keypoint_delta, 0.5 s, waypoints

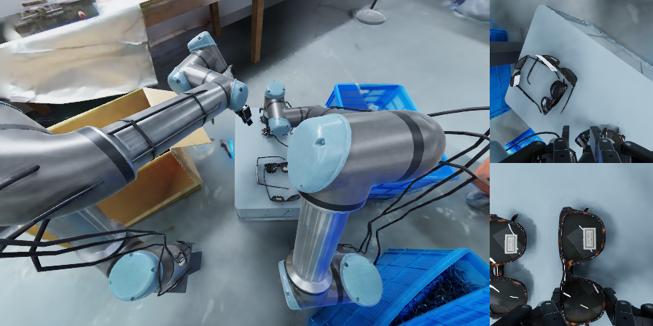R 126 742 563, 4 99 12, 3 12 -99, 52. L 9 545 471, 46 86 -21, -50 45 75, 28. Camera 1129, 0 89 45, 100 0 0

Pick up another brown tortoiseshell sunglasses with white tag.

R502456498499498509499500489 L561536400477509505389536482
